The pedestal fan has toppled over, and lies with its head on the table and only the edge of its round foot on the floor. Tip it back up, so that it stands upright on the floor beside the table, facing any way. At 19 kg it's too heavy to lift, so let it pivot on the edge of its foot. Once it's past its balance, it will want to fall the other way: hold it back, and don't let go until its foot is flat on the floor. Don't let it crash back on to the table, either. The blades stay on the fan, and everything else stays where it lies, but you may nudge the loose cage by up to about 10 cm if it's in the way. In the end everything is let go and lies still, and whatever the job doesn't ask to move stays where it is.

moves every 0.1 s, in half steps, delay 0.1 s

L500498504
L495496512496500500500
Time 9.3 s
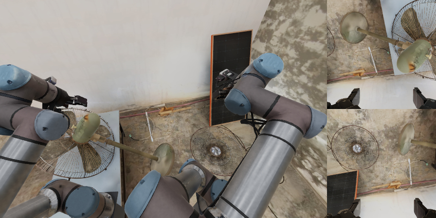C547 R574624375497588547400498498088 L392621368501587550400502499088

L489492528492500500500
L482486545488500497500
L469484569482500497500
L454486590478500493500
L433490615476500491500
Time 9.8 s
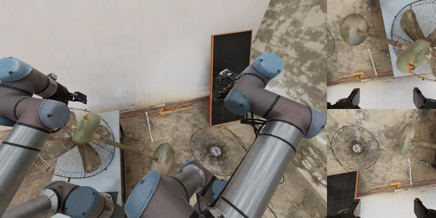C547 R574624375497588547400498498088 L389619374501590544400502499088

L408500636475500487500
L377516655473500481500
L340534667473498475500
L300556673475498471500
L332550633483498475500
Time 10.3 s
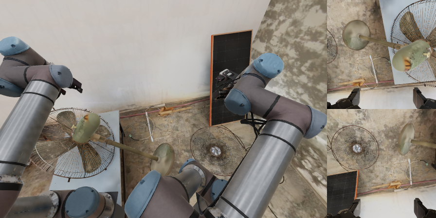C547 R574624375497588547400498498088 L373621396509595531401511497088

L300570627487496471500
L267594616491494468500
L308580588495494474500
L266604580497492470500
L324580552499494478500
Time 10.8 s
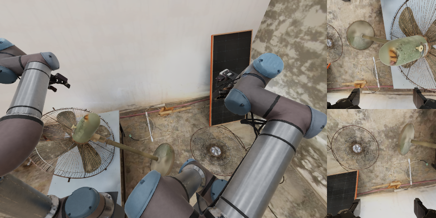C547 R574624375497588547400498498088 L342632414523594526403525494088

L278608544503492474500
L235636526507490470500
L279614516507492474500
L244640495511488472500
L310606490509492480500
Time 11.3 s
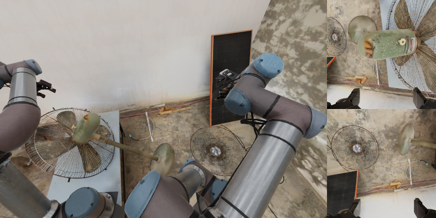C547 R574624375497588547400498498088 L309649419534589529408538490088

L279630468513488477500
L258652445515486475500
L302626449513488481500
L289642429517486479500
L292648411519484481500
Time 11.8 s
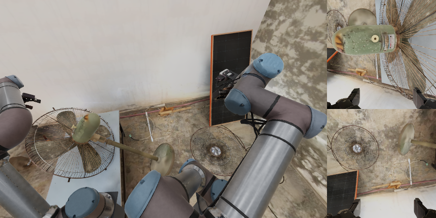C547 R574624375497588547400498498088 L276669414542583537414550488088

L337616427515488485500
L340620415517488487500
L358612414517488487500
L374604416515488489500
L401584432512490491500
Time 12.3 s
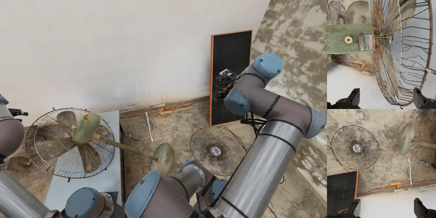C547 R574624375497588547400498498088 L253686403546576546419557487088

L434556453508494494500
L461534472506496496500
L479518485
L490508492
L494504496
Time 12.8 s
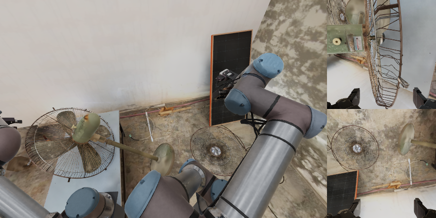C547 R574624375497588547400498498088 L243694396547573551421560487088

L496502498
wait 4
L502506510498502502500
L503510520496504504500
L507514532494506506500
L510518540492508508500
L510520544492508508500
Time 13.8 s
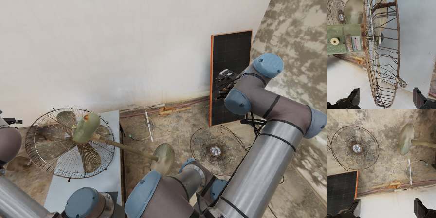C547 R574624375497588547400498498088 L243696398546574549420559487088

L510520544492508508500
L510522546492508508500
L510520544494508506500
L512524541494508504500
L514526539494506504500
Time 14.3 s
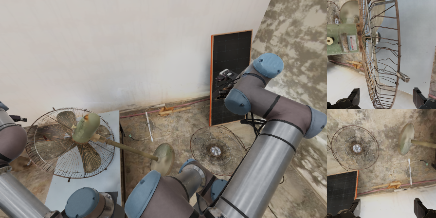C547 R574624375497588547400498498088 L244699404545577544417555488088

L516530537494506502500
L518532535494506502500
L520534535494506502500
L521534533494506502500
L521534533494506500500
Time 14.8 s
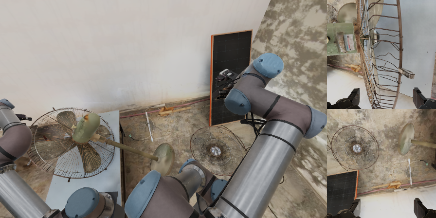C547 R574624375497588547400498498088 L246703409546579541417554489088

L519532533494504500500
L517526527494504500500
L517526523
L515524519
L515524517
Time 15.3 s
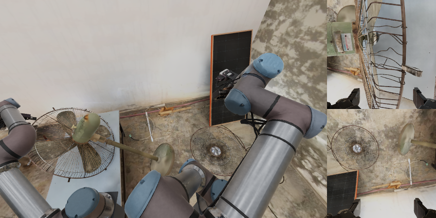C547 R574624375497588547400498498088 L249707413547580538416554490088

L515524515498502498500
L515524513
L515522513
L513522513
L514520511
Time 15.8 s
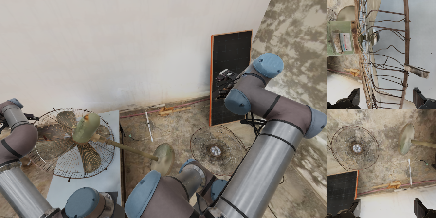C547 R574624375497588547400498498088 L251710415547580537417554490088

L512518511498500498500
L512516509
L510512508
L510512508
L510512506
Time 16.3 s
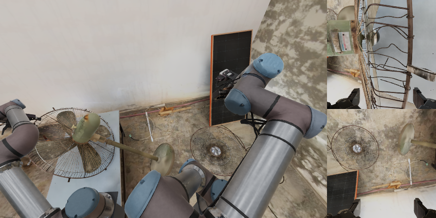C547 R574624375497588547400498498088 L252713416548580536417555489088

L510510506
L508510506498502498500
L508508506
L508506506
L508508506
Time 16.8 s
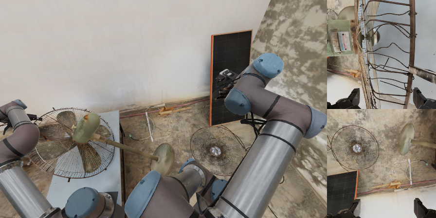C547 R574624375497588547400498498088 L253714417549580536417555489088

L506506506
L506506506
L506506506
L506506506
L506506506
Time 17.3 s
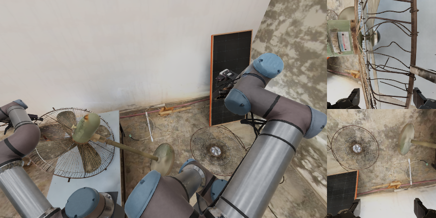C547 R574624375497588547400498498088 L253715417549580535417555490088

L508508504
L506506504500500498460
L506504502500500498460
L504500502500500498460
L504500502
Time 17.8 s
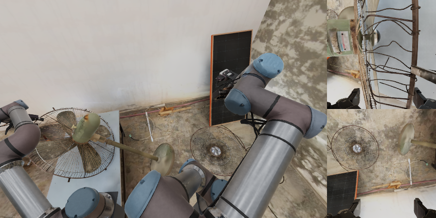C547 R574624375497588547400498498088 L254716418549579535418556490080

L502502502500500500460
L502500498498500502460
L506500500498500500460
L506500500498500500460
L506500500
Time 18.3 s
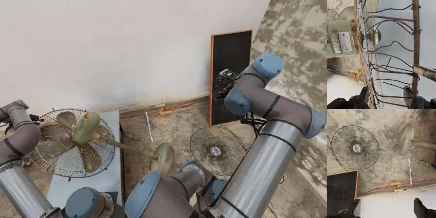C547 R574624375497588547400498498088 L254715418549579536418556490061

L506500500
L506500500
L506500502
L506500502
L506500502
L506500502
L506500502
L506498502
L506500502
L506500502
L506500502
L508496502
L510494502
L514492503
L516490503500502502490
L518488503
L520486505
L522484507
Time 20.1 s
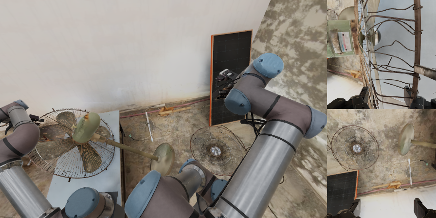C547 R574624375497588547400498498088 L255715417549580535417555489062

L524482509
L524480507
L526480507500500502490
L530476507
L536472510
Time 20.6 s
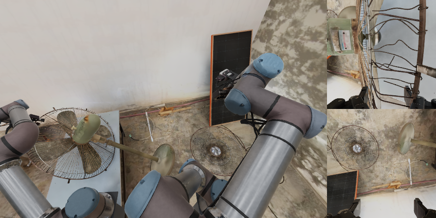C547 R574624375497588547400498498088 L257714417548580535417555489063

L540468510500500504490
L546464510
L552460510500500504490
L558454509500500504490
L566450509500502506490
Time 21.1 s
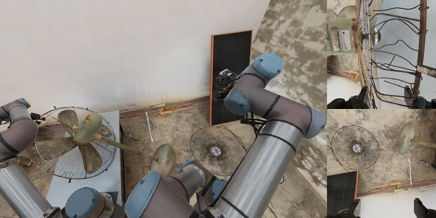C547 R574624375497588547400498498088 L261710417546581535416553489063

L572446507500502506490
L580440508500502508490
L586438506500502508490
L590434506502502508490
L594434506502500508490
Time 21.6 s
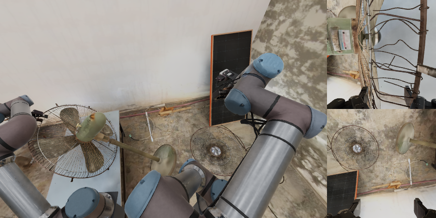C547 R574624375497588547400498498088 L271702417543583535414549489063

L596434504502500508490
L598434504500500510490
L600436504500500510490
L600436504500502510490
L598440504500502508490
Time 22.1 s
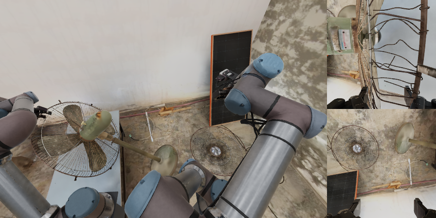C547 R574624375497588547400498498088 L284692417538585536411544489063

L596442502500502508490
L596444502500502508490
L594446502500500508490
L616436501500500510490
L638424502499500512490
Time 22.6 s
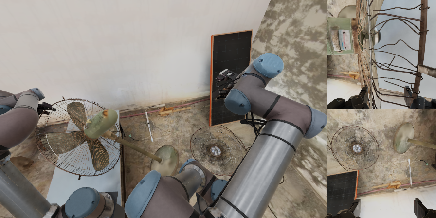C547 R574624375497588547400498498088 L295684417534587535409540489063

L628432502499500512490
L610444501500500510490
L588458500500502508490
L570470499
L560476499500500504490
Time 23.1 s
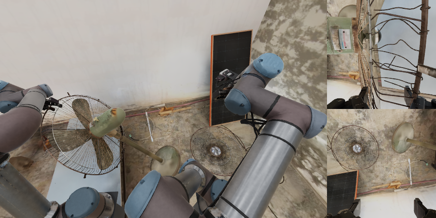C547 R574624375497588547400498498088 L311674417529589536407535489063

L556478500
L554478500500500504490
L554480500
L546484500
L546484500500502504490
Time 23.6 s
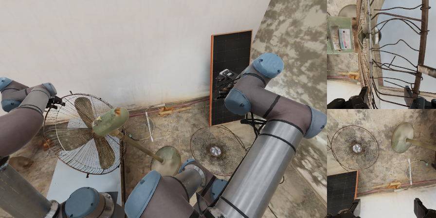C547 R574624375497588547400498498088 L319670417526589536406532489063

L546484500
L548482498
L550482498498502504490
L552482498
L554482498498500504490
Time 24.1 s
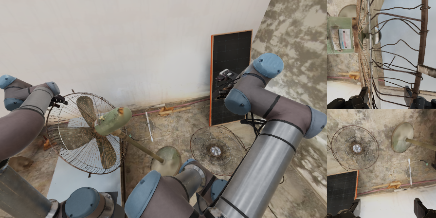C547 R574624375497588547400498498088 L325667417525590536405530490063

L554482498
L552482498500500504490
L544486500
L544486500500500504490
L544486498
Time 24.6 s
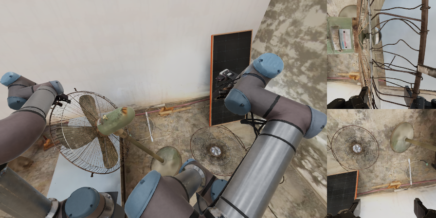C547 R574624375497588547400498498088 L331664417523591536405528490063

L548484498500500504490
L550484498
L550484498500500504490
L552484498
L552484498498500504490
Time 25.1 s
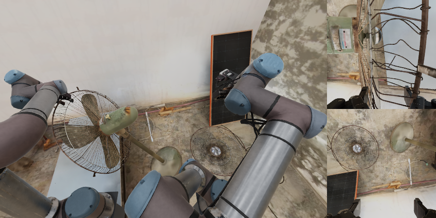C547 R574624375497588547400498498088 L337662417521591536404526490063

L552484498498500504490
L544486498
L542488498498500504490
L542488498
L546486498500500504490
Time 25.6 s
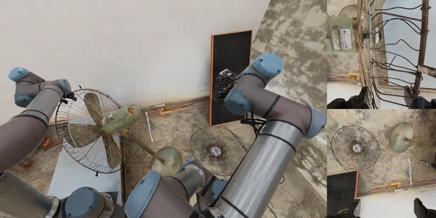C547 R574624375497588547400498498088 L344659417519591536403524489063

L548486498500502504490
L550486498500502506490
L550486498
L552486498
L550486496500500506490
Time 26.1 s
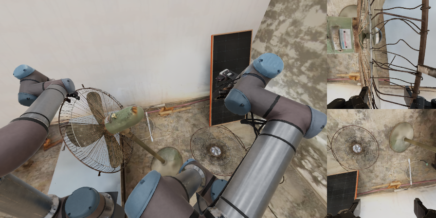C547 R574624375497588547400498498088 L350656417517592536403522490063

L542490498
L542490498
L542490498
L544490498498500504490
L546488498
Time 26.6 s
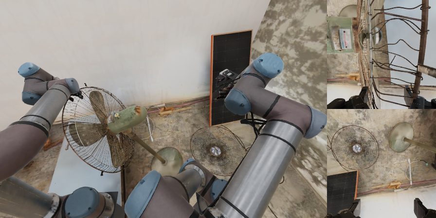C547 R574624375497588547400498498088 L357654417515592536402519490063

L548488496498500504490
L550488496500500506490
L550488496
L550488496
L540492498
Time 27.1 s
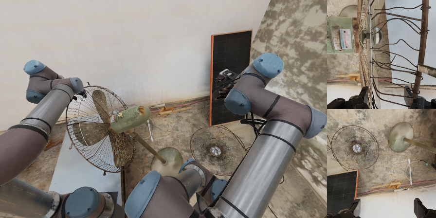C547 R574624375497588547400498498088 L364651417512592536402517490063

L540492498500500504490
L542492498
L544492496498500506490
L546490496
L548490496
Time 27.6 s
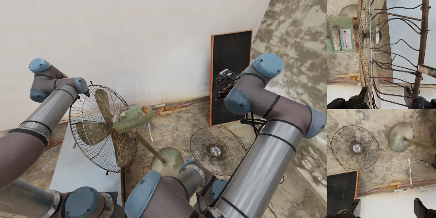C547 R574624375497588547400498498088 L370649417511593536402515490062

L548490496498500506490
L548490496
L548490496500500506490
L538494496
L538494496
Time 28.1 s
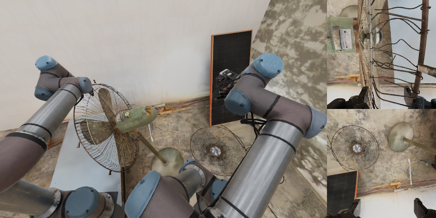C547 R574624375497588547400498498088 L377647417509593536401513490062

L540494496500500504490
L542494496500500506490
L546494496
L548494496
L548494496498498506490
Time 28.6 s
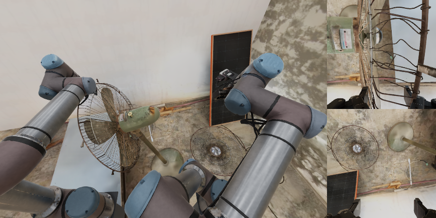C547 R574624375497588547400498498088 L383646417507593536401511490062

L548494496
L548494496498498506490
L538496498
L536496498
L536494498500500506490
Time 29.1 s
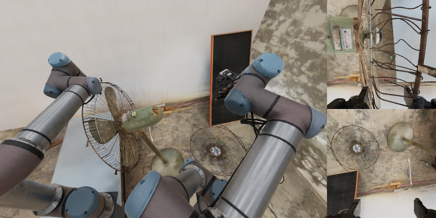C547 R574624375497588547400498498088 L390644417504593536401509490062

L540494496
L544492496
L544492496500500506490
L546492496500500506490
L546492496500500506490
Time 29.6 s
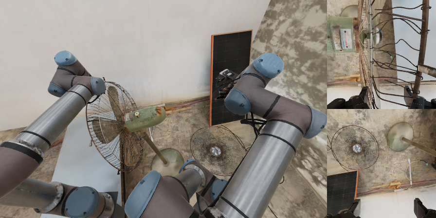C547 R574624375497588547400498498088 L397642416502593536401506490062

L546492496500500506490
L536494498
L536494498
L536494498500498506490
L540494498500498506490
